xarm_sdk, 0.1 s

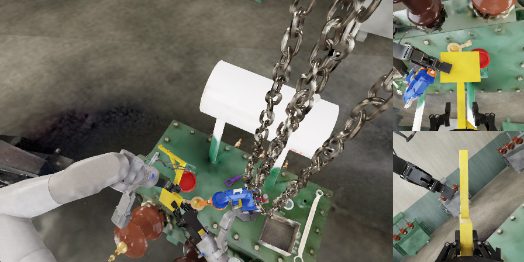R 363 170 202, 44 89 14, 74 -27 -61, 18. L 394 205 276, 33 -21 -92, 23 96 -14, 35. Camera 149 0 1107, 47 22 -86, 43 -90 0
right.set_servo_cartesian([363.4, 170.2, 201.7, -76.8, -51.1, -36.8])
right.set_gripper_position(218)
left.set_servo_cartesian([394.2, 205.2, 276.4, -171.4, 21.8, 169.7])
left.set_gripper_position(426)

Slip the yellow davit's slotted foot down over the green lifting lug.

right.set_servo_cartesian([362.8, 170.7, 201.4, -76.8, -51.1, -36.9])
right.set_gripper_position(0)
left.set_servo_cartesian([397.5, 203.4, 265.6, -171.3, 21.9, 169.7])
left.set_gripper_position(441)
